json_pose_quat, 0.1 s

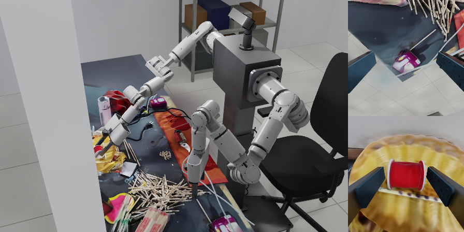R 711 -113 73, 72 5 -70, 8 -100 1, 64. L 414 438 230, -3 1 -100, -62 -78 1, 94. Camera 869 1410 1292, -28 -78 -56, -94 34 0
{"right": {"position": [0.711, -0.113, 0.073], "rotation": [0.009, -0.920, -0.041, -0.390], "gripper": 0.064}, "left": {"position": [0.414, 0.438, 0.230], "rotation": [0.002, 0.943, -0.331, -0.015], "gripper": 0.094}}

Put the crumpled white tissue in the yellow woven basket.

{"left": {"position": [0.412, 0.438, 0.228]}}
